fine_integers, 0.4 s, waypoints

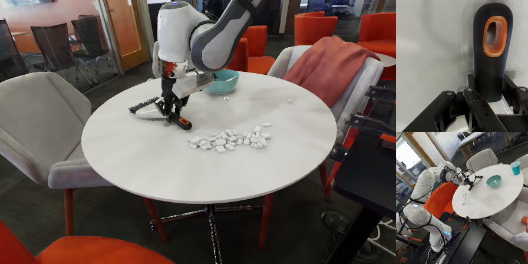R 701 239 21, 21 0 -98, 5 100 1, 37. Camera 184 625 371, 60 -58 -55, -73 -68 -7
70109,23939,2100,759,29335,41,3659

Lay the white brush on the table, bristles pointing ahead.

70987,23842,2383,471,29291,-51,10
